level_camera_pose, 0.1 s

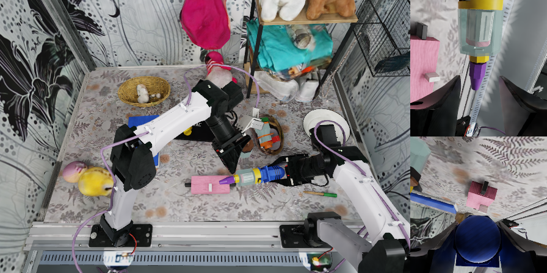R 194 744 290, -47 86 19, 13 29 -95, 42. L 56 681 293, 50 71 -50, 25 -67 -70, 41. Camera 852, -3 86 50, 100 3 0
R549686322453586519513529405042 L514670323550571450525433430041

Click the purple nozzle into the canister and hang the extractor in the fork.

R541673328469589534529543414000 L498667331551577461540439432042
